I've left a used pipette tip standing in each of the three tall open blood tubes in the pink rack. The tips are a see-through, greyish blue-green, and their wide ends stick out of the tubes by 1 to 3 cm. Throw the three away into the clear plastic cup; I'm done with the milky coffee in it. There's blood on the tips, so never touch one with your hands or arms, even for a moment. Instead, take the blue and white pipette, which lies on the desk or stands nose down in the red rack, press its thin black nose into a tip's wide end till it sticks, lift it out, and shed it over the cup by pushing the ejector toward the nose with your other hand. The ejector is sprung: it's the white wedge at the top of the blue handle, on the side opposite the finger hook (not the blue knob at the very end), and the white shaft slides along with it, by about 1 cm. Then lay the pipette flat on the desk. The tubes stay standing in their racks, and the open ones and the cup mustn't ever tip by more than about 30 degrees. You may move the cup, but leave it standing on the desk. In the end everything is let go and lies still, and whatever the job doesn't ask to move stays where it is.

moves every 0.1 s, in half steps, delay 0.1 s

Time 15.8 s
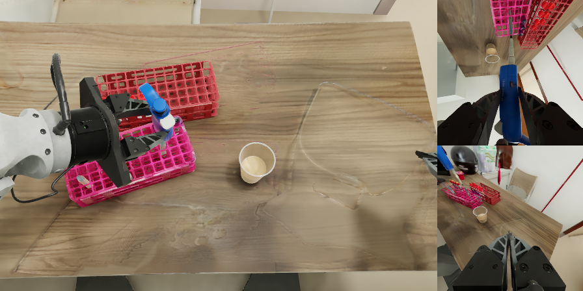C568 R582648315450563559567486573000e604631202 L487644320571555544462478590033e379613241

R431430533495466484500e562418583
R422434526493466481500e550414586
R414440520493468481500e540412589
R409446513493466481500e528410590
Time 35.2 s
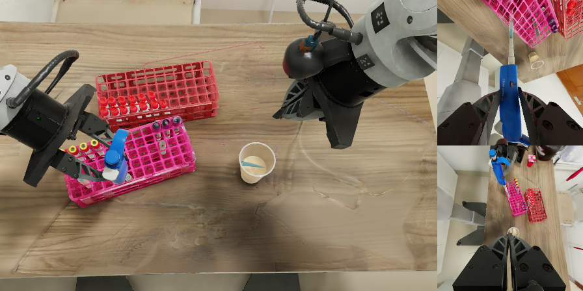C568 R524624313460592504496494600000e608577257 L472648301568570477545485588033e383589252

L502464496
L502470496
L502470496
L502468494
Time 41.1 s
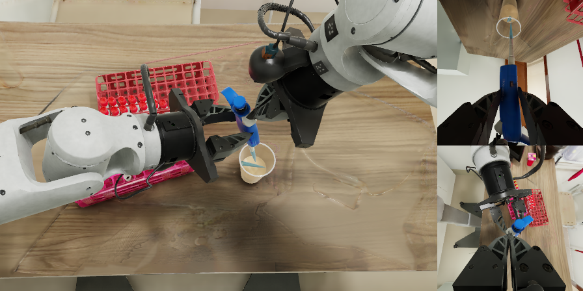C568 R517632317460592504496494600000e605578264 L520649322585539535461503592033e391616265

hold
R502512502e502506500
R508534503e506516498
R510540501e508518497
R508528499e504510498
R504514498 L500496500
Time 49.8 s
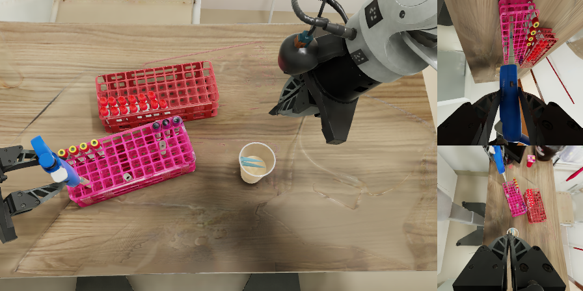C568 R523624315460592504496494600000e607576259 L452650302571556543462479590033e380595201

L502466494
L502468494
L502470496
L502470496
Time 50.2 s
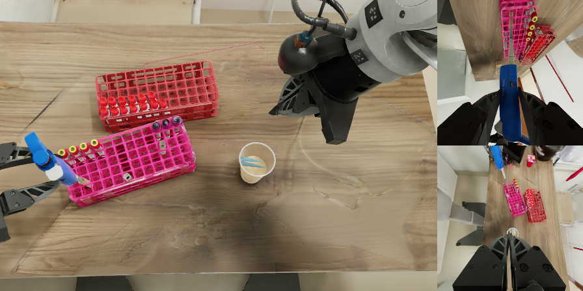C568 R523624315460592504496494600000e607576259 L452644301571556543462479590033e381594198

L502468494
L502468494
L502468494
L502468494
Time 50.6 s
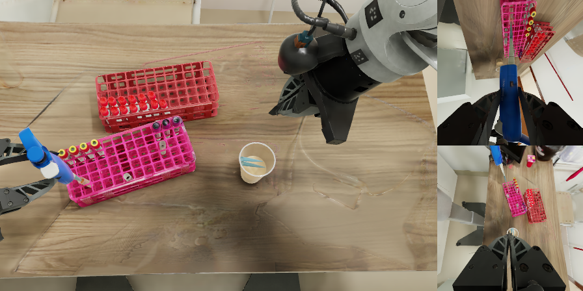C568 R523624315460592504496494600000e607576259 L453639300571556543462479590033e382595197

L502468494
L502470494
L500482496
L500492498
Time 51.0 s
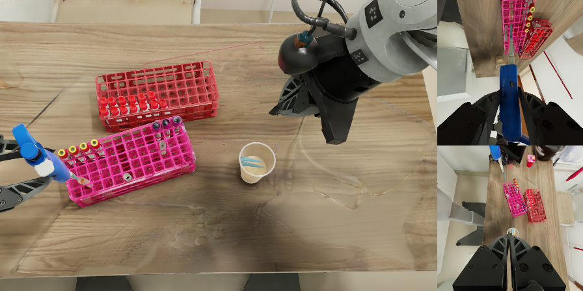C568 R523624315460592504496494600000e607576259 L453634299571556543462479590033e382595195

hold
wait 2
L506496504e498500504
L519496515500500496490e490502523
L538496531501500492490e481504547
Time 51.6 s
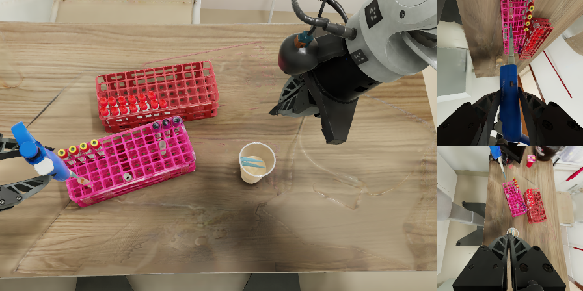C568 R523624315460592504496494600000e607576259 L455633300572555544462479590033e381595198

L557498542501502490490e475504572
L577500548499504488490e473508596
L593502551497506484490e478514613
L609504550497506484490e485520625
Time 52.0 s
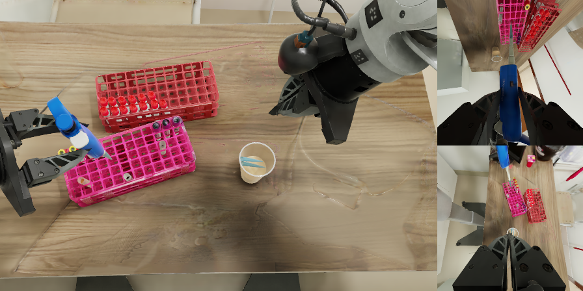C568 R523624315460592504496494600000e607576259 L468632310576548543460482590033e378597215

L619508543493504483490e496526632
L628508531491504483490e510530633
L629514521489504485490e523536630
L628518509487506487490e533540623
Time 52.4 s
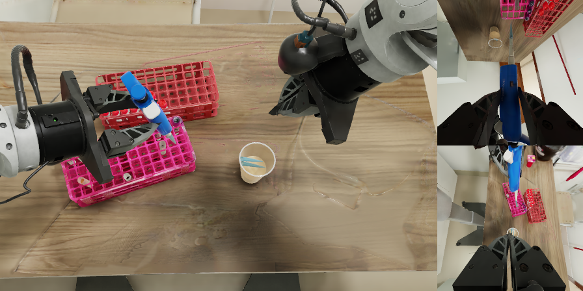C568 R523624315460592504496494600000e607576259 L492634319581541541459491591033e379603239

L622516499489506489490e542540611
L609514492491504491490e545538594
L591512487490504493490e543532573
L569508487492502495490e534526553
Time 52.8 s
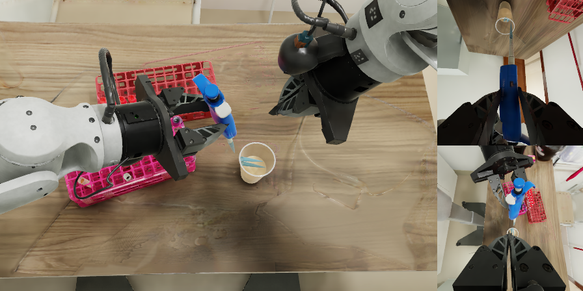C568 R523624315460592504496494600000e607576259 L513636318585539536461500592033e385609258

L543504491494502496490e522516532
L518502495e509508513
L504502500
hold
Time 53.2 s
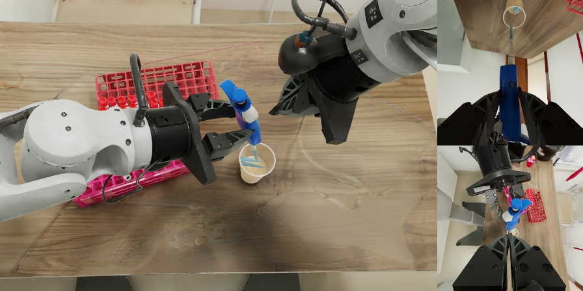C568 R523624315460592504496494600000e607576259 L518637317586538535461503592033e389612263

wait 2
L506526504e506510504
L516572507e515528511
L518590501498500504490e517534513
L510556495e512520507
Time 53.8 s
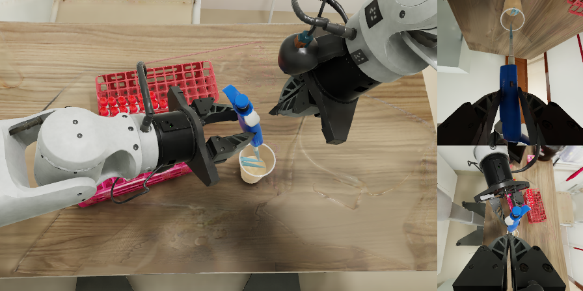C568 R523624315460592504496494600000e607576259 L521647319585539535461502592033e390615265

L504514496
hold
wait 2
R490516499e500504504
R471546492e497510514
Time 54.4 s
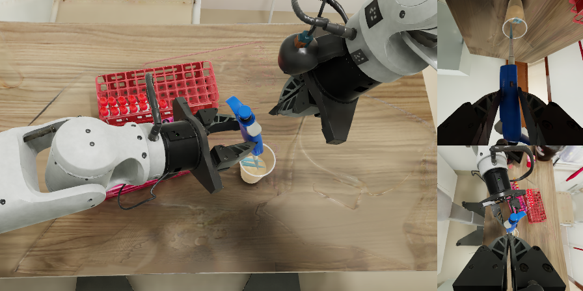C568 R523625315460591505497493600000e607577259 L521649318585539535461503592033e392617265

R465556483e497512516
R481532485e497508510
R494510494
hold
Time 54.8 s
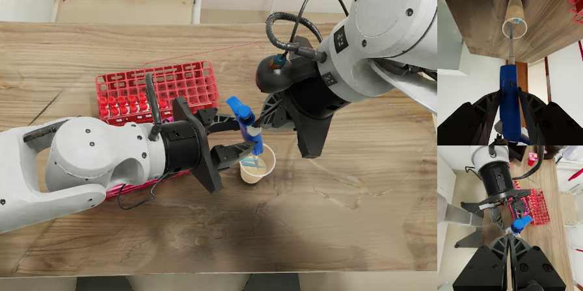C568 R518631313460591504496493600000e607578261 L521649318585539535461503592033e392617265

hold
hold
R502512500e502504498
R508532501e506514496
R510540499e508516497
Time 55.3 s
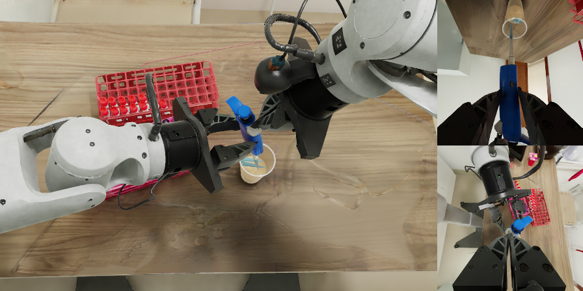C568 R519634314460591505496493600000e607579261 L521649318585539535461503592033e392617265

R506526496e504510496
R504512498
R504508500 L502494500
R504508498 L502494500
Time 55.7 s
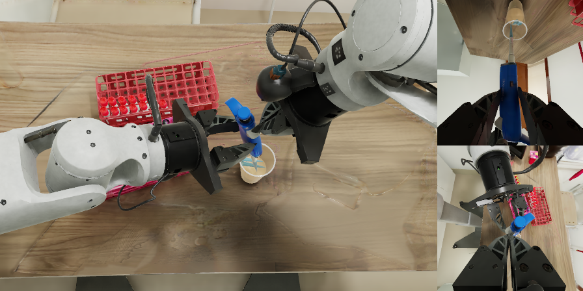C568 R519636313459591505496493600000e608580260 L521650318585540535461503592033e392617265

R504508498 L502496500
R504508498 L502496500
R502506500 L500496500
hold
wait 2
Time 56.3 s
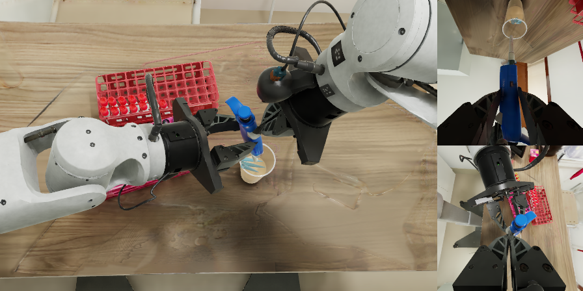C568 R520637313460592504496493600000e608580261 L521649318585539535461503592033e392617265

hold
hold
hold
hold
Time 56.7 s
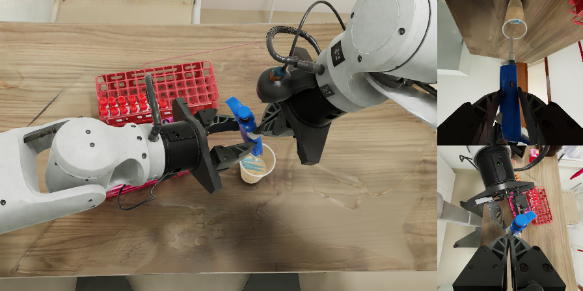C568 R520637313460592504496493600000e608580260 L521649318585539535461503592033e392617265

R512472497e503492488
R533420488e508480469
R537402489e511478463
R520440499e506486478 L500504500
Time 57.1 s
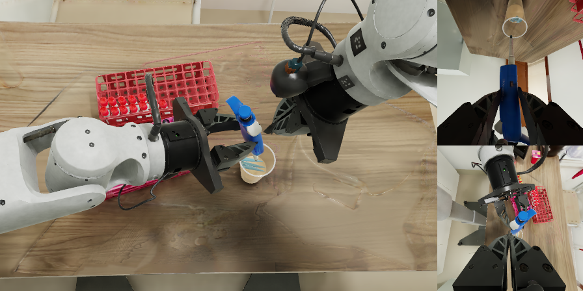C568 R524626311460592503496495600000e608578257 L521649318585539535461503592033e392617265

R506482502 L500504500
R500496502 L500504500
R500494502
R500494502
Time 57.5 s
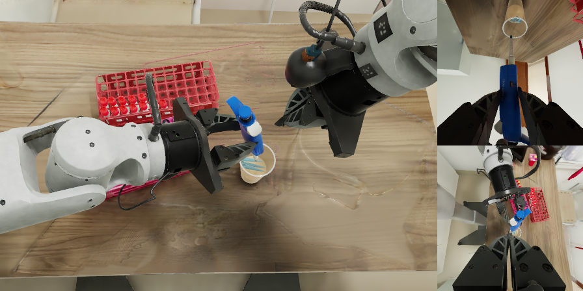C568 R525624311460592504496494600000e609577255 L521649318585539535461503592033e392617265

R500494502
R498496500
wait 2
L501494492494496498490
L501488482488492497490
L504482474486490499490
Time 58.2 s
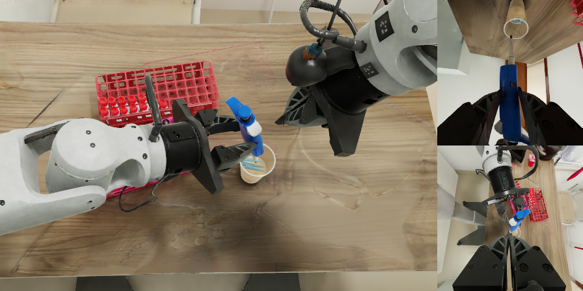C568 R525624311460592504496494600000e609577255 L521648317584540536458507591033e392617265

L504482474482486499490
L506482470478484496490
L506488476482490497490
L506492476482490497490
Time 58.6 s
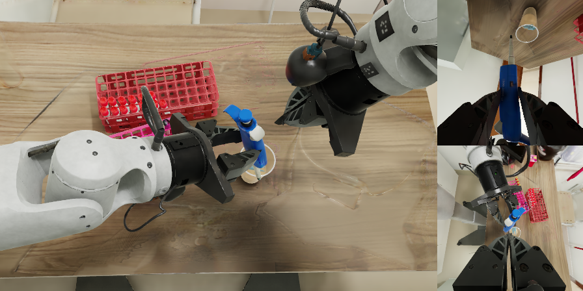C568 R525624311460592504496494600000e609577255 L522646312581545538450520584033e392617265

L502496474478484496490
L506494472482488497490
L504500476482488497490
L504506476478484496490
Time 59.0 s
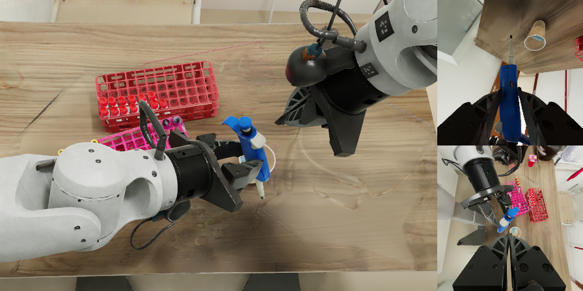C568 R525624311460592504496494600000e609577255 L522646308577549540441533574033e393619266

L504506476482488497490
L504508478482488497490
L501514480478482496490
L503510482482488497490
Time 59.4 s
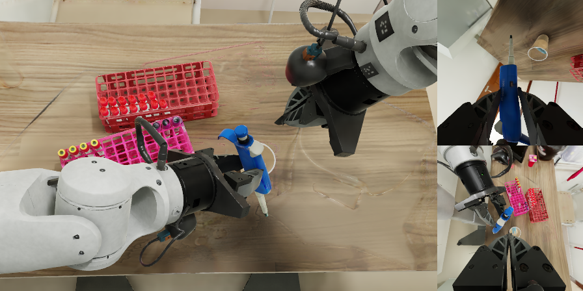C568 R525624311460592504496494600000e609577255 L521649304573554541433544560033e395621267

L503514482482488499490
L499518486478482498490
L503514482482488497490
L501516486482486497490
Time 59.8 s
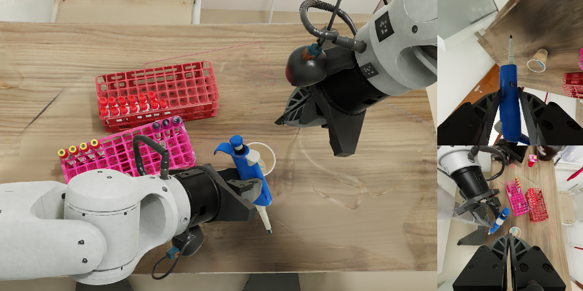C568 R525624311460592504496494600000e609577255 L522653301570559541429552547033e397624269

L499522488478482496490
L503516488484488497490
L503516490484488499490
L501522490478482498490
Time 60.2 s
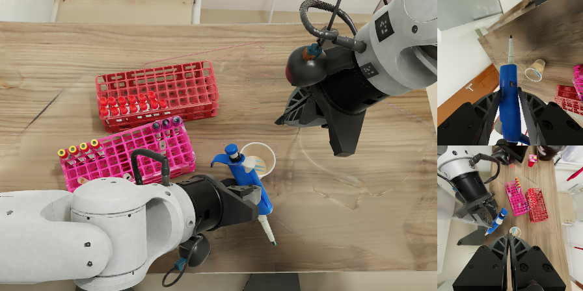C568 R525624311460592504496494600000e609577255 L521657299566564540425558531033e399627269

L501518492482486497490
L500520494482486497490
L498524496480480497490
L500518494484486499490
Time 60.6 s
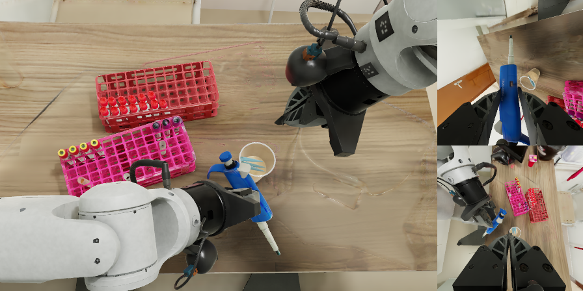C568 R525624311460592504496494600000e609577255 L521662298562568539423563512033e402630270

L501520492482486499490
L500524496478480496490
L500520496484486497490
L500520496484486497490
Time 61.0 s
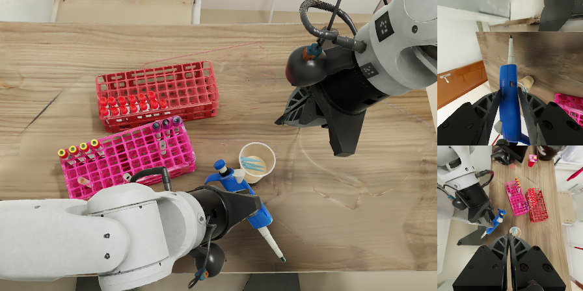C568 R525624311460592504496494600000e609577255 L520666296559572536423564496033e404633270

L498524498480480497490
L500520496484484497490
L500520496484484497490
L500524498480482497490
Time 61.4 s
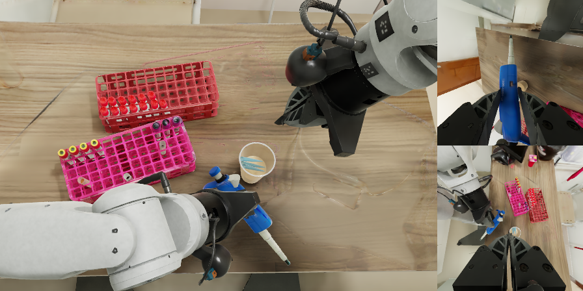C568 R525624311460592504496494600000e609577255 L520671295556576534426564478033e406637269

L500520498484486499490
L500522498484484497490
L500524498480480497490
L500522498484484497490
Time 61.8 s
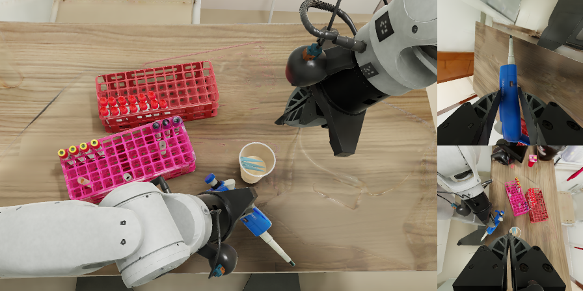C568 R525624311460592504496494600000e609577255 L520676295553579531431561460033e408640268

L500520500484484497490
L500524500480480495490
L500520502484484497490
L500520500484484497490
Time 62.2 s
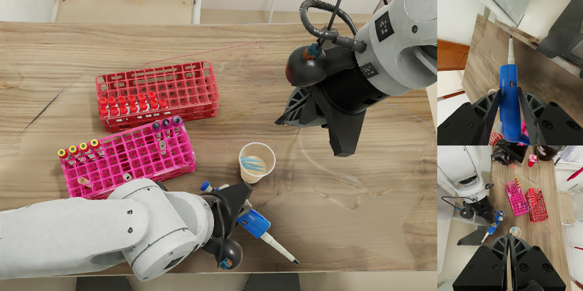C568 R525624311460592504496494600000e609577255 L519681295551582527438557446033e409643266

L500524500482480495490
L500520500484484495490
L500522500484484495490e503510492
L502524504482480495490e505512490
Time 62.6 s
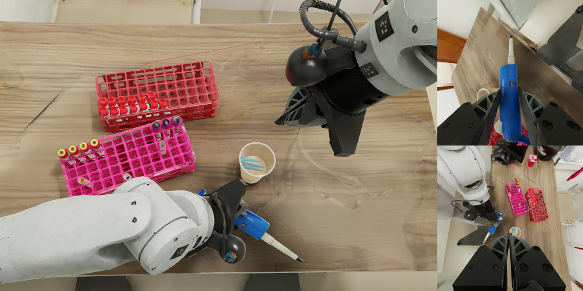C568 R525624311460592504496494600000e609577255 L519685294550583523447551432033e410646264

L500522504486484497490
L500520502486484497490
L500524502482480495490
L502520504484484495490
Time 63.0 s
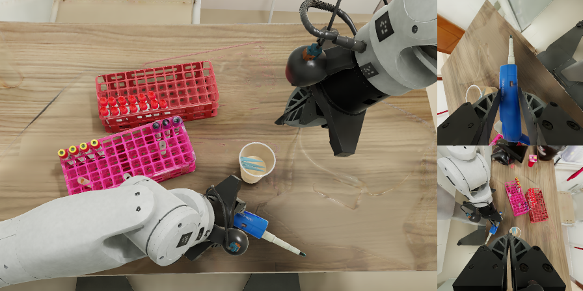C568 R525624311460592504496494600000e609577255 L519690295550585520458543420033e411648261

L500522504484484495490
L502524506482480495490
L500522502486484495490e512526473
L502520502486484495490e514528469
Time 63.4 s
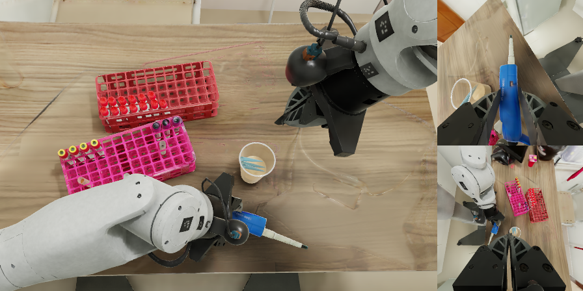C568 R525624311460592504496494600000e609577255 L519695296550585516469535412033e413652258

L500524502480480495490
L500522502484484495490
L502520504486484495490
L502520504486484495490
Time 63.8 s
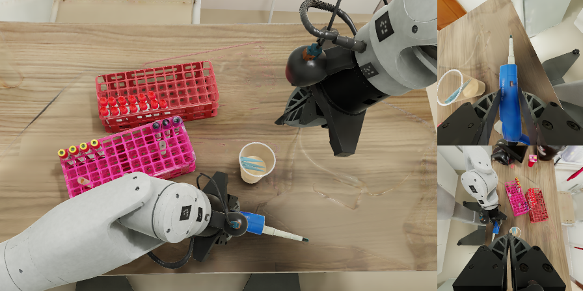C568 R525624311460592504496494600000e609577255 L519699296551585513479527406033e415656253

L502518506486486495490
L500514504490488495490
L500512506492488495490e514518475
L500514504490490497490e518518475
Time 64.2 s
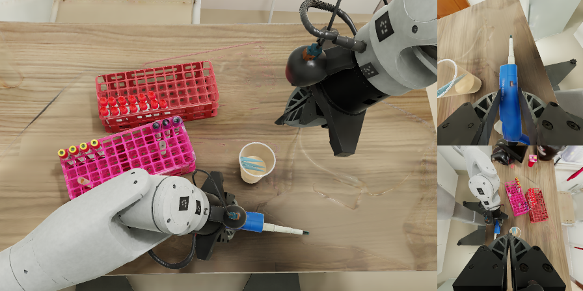C568 R525624311460592504496494600000e609577255 L519702297553584510490519402033e417659250

L502514502490490495490
L502510504492490495490
L502510502492492497490
L502508504494494498490
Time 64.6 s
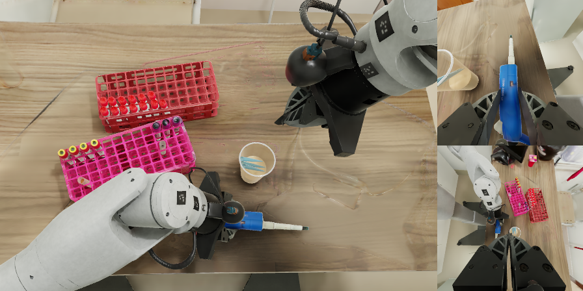C568 R525624311460592504496494600000e609577255 L519705297554584508496512401033e419661246

L500506506496494498490
L500506506496494498490
L500506504e515510485
L500508504498496500490e515512485
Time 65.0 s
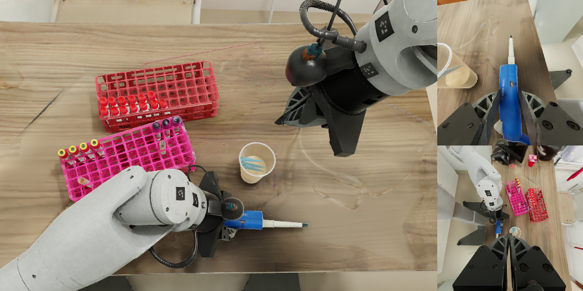C568 R525624311460592504496494600000e609577255 L519706298555583508499510400033e421663245

L502508502496496498490
L502508504496496498490
L500506504496496498490
L500504504
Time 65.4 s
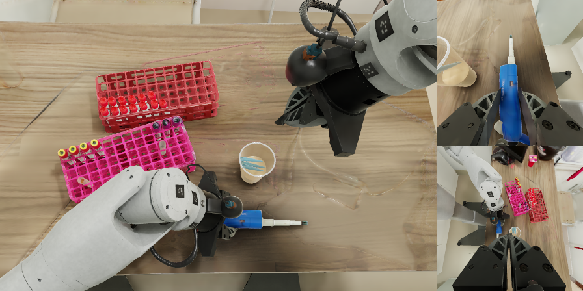C568 R525624311460592504496494600000e609577255 L520708298556583506501507400033e423664243

L500506504498496500490
L502506504496496500490e517510487
L502506506496496498490e517510485
L502504504
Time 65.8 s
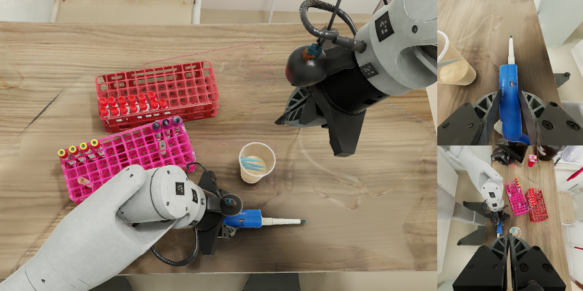C568 R525624311460592504496494600000e609577255 L520709298556583506503504400033e424665242

hold
hold
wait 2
L500500500500498500520
L500500500500498500520
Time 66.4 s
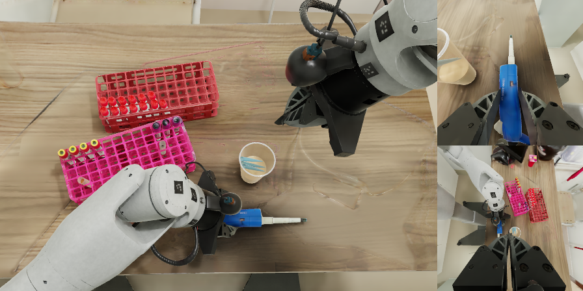C568 R525624311460592504496494600000e609577255 L520709299556582506504504400034e425665241

L500500500500500500517
hold
hold
hold
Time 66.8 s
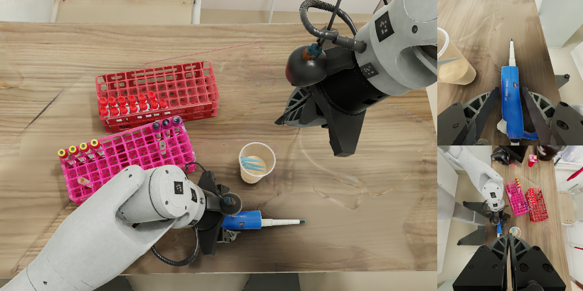C568 R525624311460592504496494600000e609577255 L520709298557582506504504400051e425665241

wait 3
L496488500
L494476500
L492470501
L490470501
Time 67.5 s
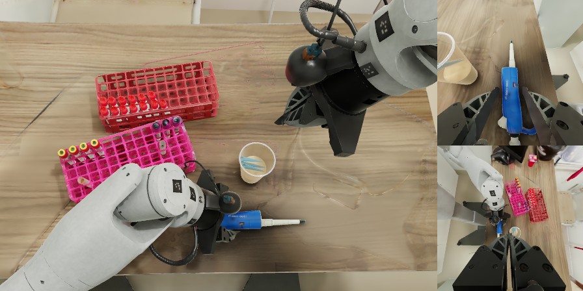C568 R525624311460592504496494600000e609577255 L519706298556582506504504400051e424665242

L490476499
L492476501
L492474499e498498502
L490470501e496498504
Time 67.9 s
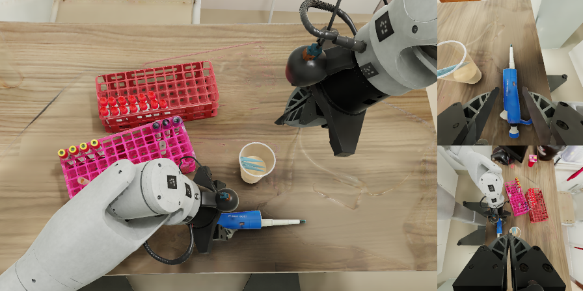C568 R525624311460592504496494600000e609577255 L517701298556583505504504400051e422664243

L492470499
L492476499
L496488502
L498498502
